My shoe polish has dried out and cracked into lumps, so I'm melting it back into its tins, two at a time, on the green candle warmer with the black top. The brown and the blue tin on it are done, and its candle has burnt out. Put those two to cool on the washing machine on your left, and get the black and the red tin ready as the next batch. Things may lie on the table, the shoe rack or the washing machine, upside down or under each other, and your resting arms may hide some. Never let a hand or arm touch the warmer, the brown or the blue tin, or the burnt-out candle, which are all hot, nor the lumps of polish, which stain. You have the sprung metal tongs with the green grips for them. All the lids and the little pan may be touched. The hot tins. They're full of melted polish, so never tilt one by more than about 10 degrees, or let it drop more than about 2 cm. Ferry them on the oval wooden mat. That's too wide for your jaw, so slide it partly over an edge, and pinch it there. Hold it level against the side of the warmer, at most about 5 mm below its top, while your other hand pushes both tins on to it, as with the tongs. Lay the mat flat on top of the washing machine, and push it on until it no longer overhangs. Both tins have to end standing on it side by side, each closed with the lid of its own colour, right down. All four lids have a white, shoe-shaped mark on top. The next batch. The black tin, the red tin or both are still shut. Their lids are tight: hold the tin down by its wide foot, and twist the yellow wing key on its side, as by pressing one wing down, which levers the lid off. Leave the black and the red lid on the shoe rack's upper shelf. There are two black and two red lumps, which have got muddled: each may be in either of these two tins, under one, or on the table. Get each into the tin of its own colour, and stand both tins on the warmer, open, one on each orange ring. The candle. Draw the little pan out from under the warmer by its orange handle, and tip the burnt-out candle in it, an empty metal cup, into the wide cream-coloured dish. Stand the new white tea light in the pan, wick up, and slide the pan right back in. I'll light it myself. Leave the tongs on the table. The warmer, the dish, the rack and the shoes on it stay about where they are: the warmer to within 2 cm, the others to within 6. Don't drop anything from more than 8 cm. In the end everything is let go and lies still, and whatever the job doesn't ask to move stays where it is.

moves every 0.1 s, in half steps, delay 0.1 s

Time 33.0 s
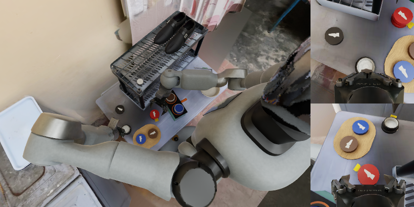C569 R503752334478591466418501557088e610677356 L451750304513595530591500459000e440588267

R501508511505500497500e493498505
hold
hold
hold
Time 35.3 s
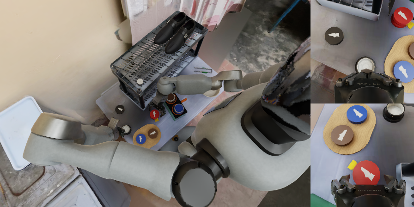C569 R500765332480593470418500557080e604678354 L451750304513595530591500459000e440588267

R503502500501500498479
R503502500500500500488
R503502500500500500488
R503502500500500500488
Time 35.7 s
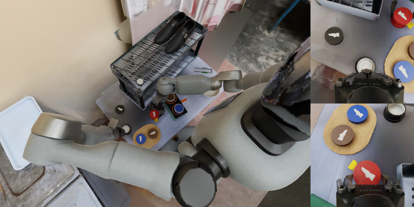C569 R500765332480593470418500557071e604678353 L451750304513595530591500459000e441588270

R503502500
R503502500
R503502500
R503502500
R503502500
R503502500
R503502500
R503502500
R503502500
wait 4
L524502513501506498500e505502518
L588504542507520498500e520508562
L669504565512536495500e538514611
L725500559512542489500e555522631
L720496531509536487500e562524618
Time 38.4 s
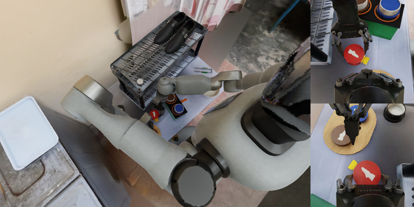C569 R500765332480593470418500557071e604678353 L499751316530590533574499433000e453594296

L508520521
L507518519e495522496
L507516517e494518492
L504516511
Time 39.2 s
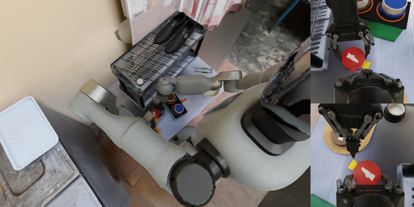C569 R500765332480593470418500557071e604678353 L502758320530590533574500433000e454602297

L500512506
L499510507e494512492
L499510504e494512492
L499510504
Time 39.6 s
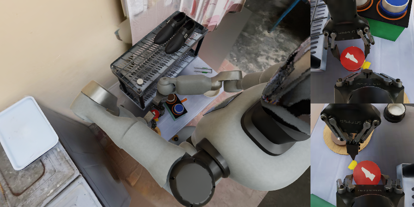C569 R500765332480593470418500557071e604678353 L502760321530590533574500433000e454604297

L499510504
L499508504
L499508504
L502510504
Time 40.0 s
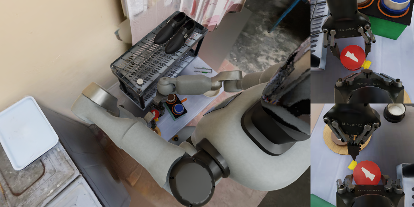C569 R500765332480593470418500557071e604678353 L502762321530590533574500433000e454606297

L500510506
L500508506
L500508506
L499508504
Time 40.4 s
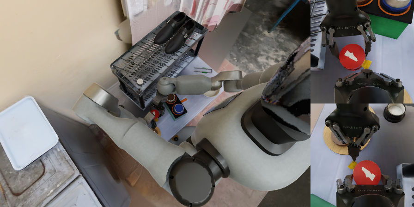C569 R500765332480593470418500557071e604678353 L502763321530590533574500433000e454607297

L500510503
L500506503
L502502504
L500500506
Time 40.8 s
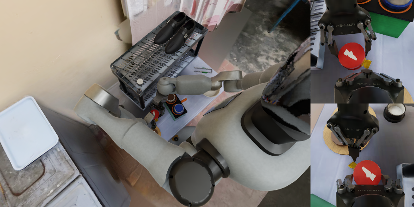C569 R500765332480593470418500557071e604678353 L502765321530590533574500433000e454609297

L500500506
hold
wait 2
L502492501
L502484501
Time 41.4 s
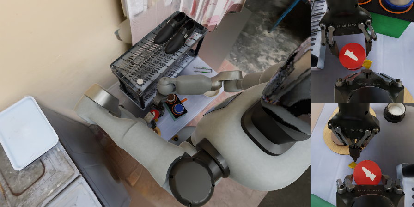C569 R500766332480593470418500557071e604678353 L502764321530590533574500433000e454608297

L498476496
L492474491
L489472485
L489474485
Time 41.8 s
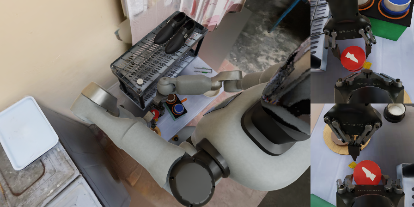C569 R500766332480593470418500557071e604678353 L502759321530589533574500433000e453604296

L488474484
L486476482
L486474485
L488476484
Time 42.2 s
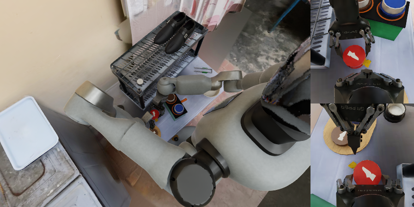C569 R500766332480593470418500557071e604678353 L500754319530590533574500433000e452598294

L489478485
L490482484
L495490490
L497496495
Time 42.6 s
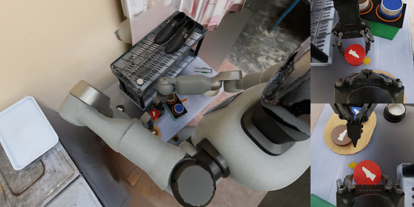C569 R500766332480593470418500557071e604678353 L498751317530590533574500433000e451595293

L498498496
L498498496
L498500496
L495500496
L495500496
L497500497
L497500497
L497500497
L497500497
L497500497
L497500497
R503502500500500500516 L497500497
R503502500500500500516
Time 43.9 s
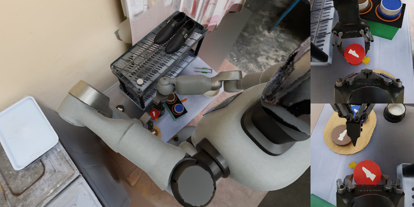C569 R500766332480593471418500557073e604678353 L498751316530590533574500433000e451595292

R500498500500500500513
R490492499
R489492501
R489492501
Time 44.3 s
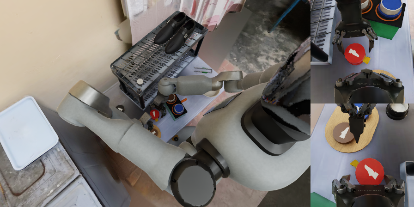C569 R502767332481594471418501557086e605678353 L498751316530590533574500433000e451595292

R489492501
R492482503
R495474506
R499454513
R505440518
R500446516
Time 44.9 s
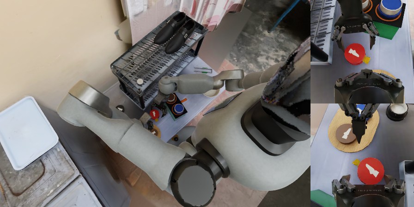C569 R504761334481594470418502557086e607677355 L498751316530590533574500433000e451595292

R496460510
R495476503
R492486503
R493492502
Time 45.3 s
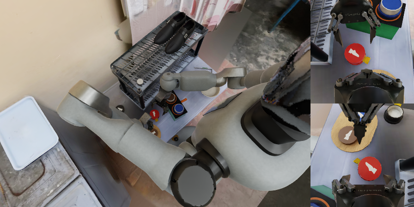C569 R505757335481594471418501557086e609676357 L498751316530590533574500433000e451595292

R493492502
R493494502
R493494502
R493494502
R494494500
R494494500
R494496500
R496496502
R497496500
R497496500
R496496499
R497498500
R497498500
R497496500
R497496500
R497498500
R505482510496504499500e509496508
R529440534484516497500e537484524
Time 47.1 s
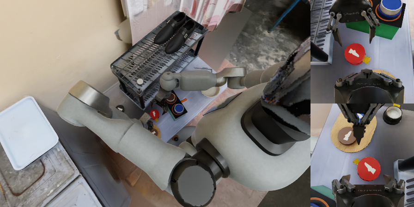C569 R505755335481593469418502558086e612674359 L498751316530590533574500433000e451595292

R551386563474526499500e569468542
R562350578473526500500e586456551
R557348563476520503500e578456544
R535392539486512504500e553468528
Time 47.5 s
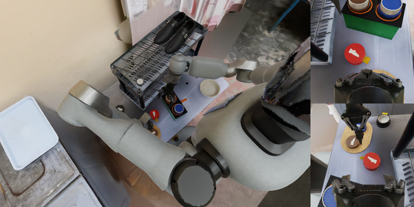C569 R517729346476586454429517569086e622669365 L498751316530590533574500433000e451595292

R515452516496504502500e522486511
R502488501
hold
hold
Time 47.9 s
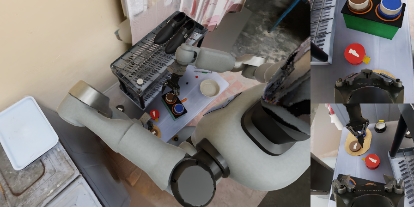C569 R519724348475585453431518570086e627666368 L498751316530590533574500433000e451595292

hold
R500502506e504500498
R507514519496504502500e512502495
R518530540492510503500e525502487
R538552560487514502500e537502482
R552566577485520505500e545502479
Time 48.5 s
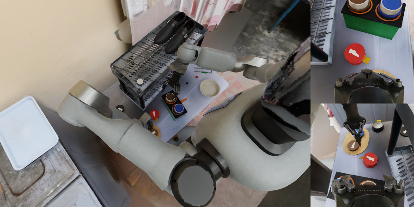C569 R522728355470581450433519571086e631667366 L498751316530590533574500433000e451595292

R566574595483526507500e552500474
R586580608484532510500e556498472
R601580618485538514500e560494471
R623580627488542514500e562492469
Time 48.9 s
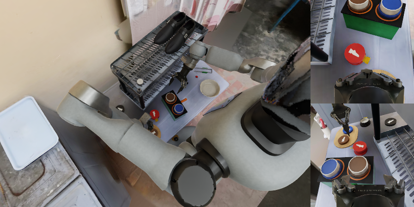C569 R536741375452571449446521581086e642666361 L498751316530590533574500433000e451595292

R640574631495546514500e560488471
R655564636501550514500e560484471
R670554631507550514500e556482472
R674538623511548512500e551480475
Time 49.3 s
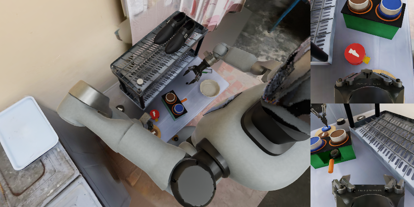C569 R563753402429563469472515595086e653663355 L498751316530590533574500433000e451595292

R674526610513544509500e545480479
R662514597515540508500e539480483
R643508577514534505500e530484487
R611504552511524502500e523488489
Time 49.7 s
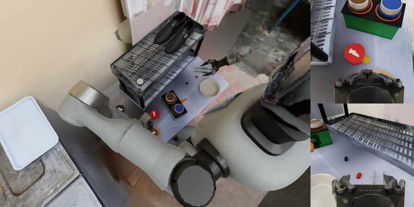C569 R594755422420559497498503600086e661660352 L498751316530590533574500433000e451595292

R569500531507516501500e514492493
R531500514503508500500e507496495
R509500502
hold
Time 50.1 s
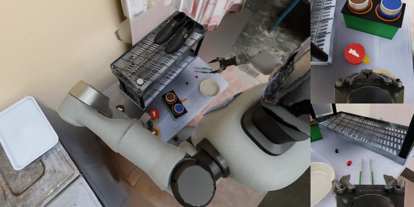C569 R603755426419559504505500600086e663659350 L498751316530590533574500433000e451595292

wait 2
L500500506500496500540
L502502513499494502540
L505502518497492500540
L508502521498490499540
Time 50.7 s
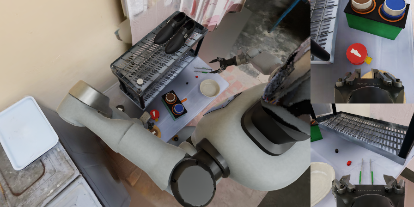C569 R603755426419559504505500600086e663659350 L498751318528590533577500436040e451595292

L506504521500490500540
L503506521499490502529
L503504524499490502514
L504502525500490500500
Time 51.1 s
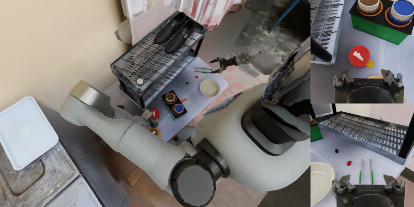C569 R603755426419559504505500600086e663659350 L498752321525591534581499442078e451596293

L504504522500488500500
L501506523499488502500
L504504522499490502500
L504504525500490500500
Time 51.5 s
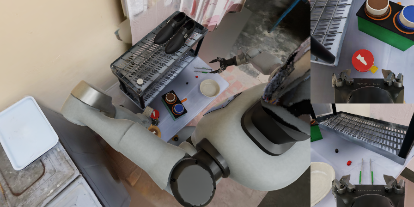C569 R603755426419559504505500600086e663659350 L499752326521591536586500450080e451597293

L504504514
L502506513500496500500
L502506515499494502500e509506514
L502506515
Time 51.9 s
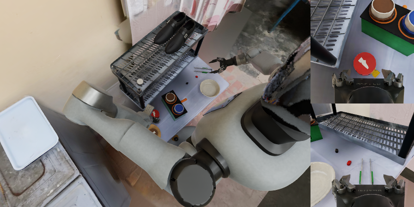C569 R603755426419559504505500600086e663659350 L499753329519591536589499454080e452599294

L502508513
L501512508500498500500
L505510510
L503510508
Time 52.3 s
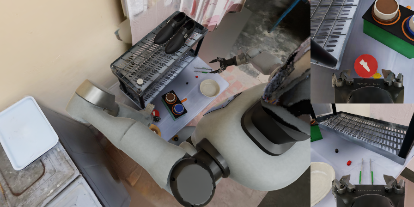C569 R603755426419559504505500600086e663659350 L500755330519591536589499455080e453600296

L503510508
L502510507500498500500
L503508508
L502506507
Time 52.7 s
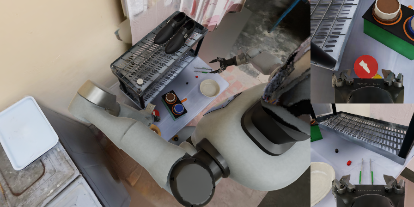C569 R603755426419559504505500600086e663659350 L500756331519591536590499456080e453602296

L502508507
L502510507
L503510505
L503508505
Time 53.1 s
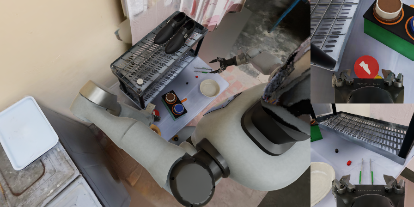C569 R603755426419559504505500600086e663659350 L500758332518591536590500456080e454603297

L503508505
L503510508
L503506505
L502502504500500500477
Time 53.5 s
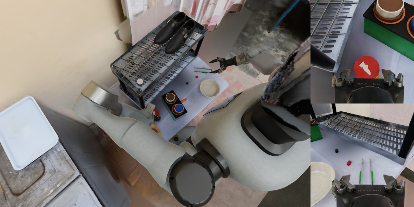C569 R603755426419559504505500600086e663659350 L501759333518591536590500456080e454605297

L503500503500500500477
L503500503500500500483
L503500503500500500491
L503500503500500500491
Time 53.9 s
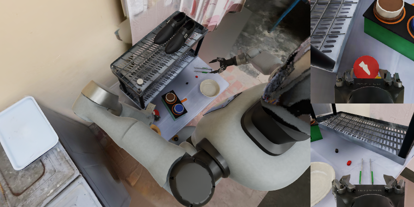C569 R603755426419559504505500600086e663659350 L501759333518591536590500456067e454604298

L503502503500500500491
L502502501
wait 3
L500492500
L500482500
L500472500
L498470499
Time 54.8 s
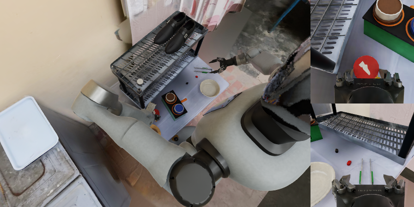C569 R603755426419559504505500600086e663659350 L501757333518591536590500456067e454602297

L498468499
L500470497
L500474497
L501476496
